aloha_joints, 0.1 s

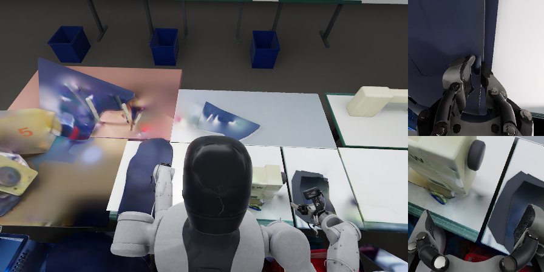R joints -146 -61 148 -121 -34 -43 29, 249 -455 248, 76 29 -58, 37 -93 2, 121. L joints 77 -101 -98 -90 111 -15 -87, 360 287 28, 6 20 -98, -10 -97 -21, 8. Camera -126 8 1301, 57 3 -82, 5 -100 0
[1.348, -1.761, -1.712, -1.575, 1.938, -0.259, -1.517, 0.07, -2.548, -1.062, 2.587, -2.116, -0.598, -0.756, 0.501, 1.00]

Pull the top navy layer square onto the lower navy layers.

[1.350, -1.772, -1.703, -1.575, 1.951, -0.237, -1.509, 0.00, -2.548, -1.062, 2.587, -2.116, -0.598, -0.756, 0.501, 1.00]
